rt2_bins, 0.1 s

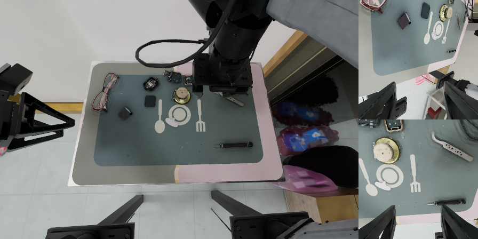R 334 -75 133, -3 -1 -100, -8 -100 2, 56. L 255 236 159, 8 -65 -75, 14 -74 66, 60. Camera 171 20 453, 30 -5 -95, -5 -100 4

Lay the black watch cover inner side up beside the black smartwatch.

0 128 128 128 128 128 128 108 128 128 128 128 128 128 97
